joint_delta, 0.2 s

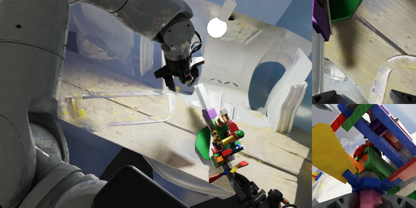R joints -77 -44 19 -56 82 -18 63, 269 -136 98, 31 93 -18, 63 -34 -70, 22. L joints -14 -61 61 -84 -34 -14 -36, 399 158 185, -11 -27 -96, -80 60 -8, 42. Camera 78 26 972, 27 19 -94, 59 -81 0

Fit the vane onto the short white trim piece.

R500500500500500500500478 L444575560413607492549501
